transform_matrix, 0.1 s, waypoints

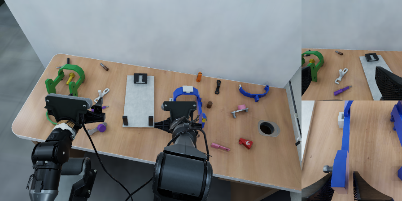R 258 -132 45, 56 10 -82, 17 -98 0, 26. L 186 159 218, 94 5 -34, 5 -100 0, 91. Camera -178 -117 807, 56 11 -82, 20 -98 1
right matrix: 0.809 0.173 0.562 0.258 0.141 -0.985 0.101 -0.132 0.571 -0.002 -0.821 0.045; gripper: 0.026
left matrix: 0.340 0.049 0.939 0.186 0.017 -0.999 0.046 0.159 0.940 0.001 -0.341 0.218; gripper: 0.091

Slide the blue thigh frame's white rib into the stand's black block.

right matrix: 0.809 0.175 0.562 0.258 0.144 -0.985 0.099 -0.132 0.571 0.000 -0.821 0.045; gripper: 0.000
left matrix: 0.348 0.045 0.937 0.186 0.019 -0.999 0.041 0.159 0.937 0.004 -0.348 0.217
